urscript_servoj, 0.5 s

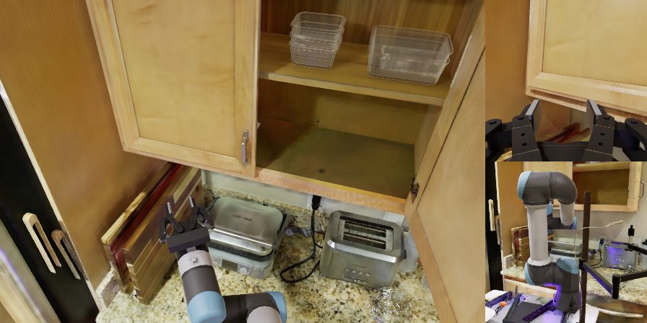R joints -156 -98 129 -219 -78 -3, 378 376 538, 80 59 14, 58 -81 8, 46. Camera -208 11 1226, 74 25 -63, 32 -95 0
servoj([-2.7173, -1.7181, 2.2552, -3.8214, -1.3609, -0.0517])
rq_move(117)

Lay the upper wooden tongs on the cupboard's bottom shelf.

servoj([-2.5441, -1.7058, 1.9070, -2.9939, -1.1340, -0.2050])
rq_move(116)
